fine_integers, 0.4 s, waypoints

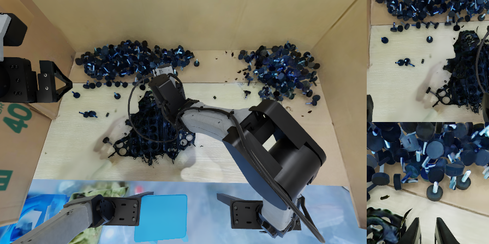R 431 79 58, 78 25 -57, 33 -94 3, 15. L 272 292 320, 49 0 -87, -1 -100 -1, 98. Camera 91 1 607, 34 2 -94, 2 -100 -1
43074,7905,5773,-26350,-4643,-13887,1541,27195,29151,32019,-30327,185,-7934,9819

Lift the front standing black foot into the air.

45082,7545,6773,-26153,-3715,-14635,1442,27190,29147,32030,-30327,182,-7938,9820
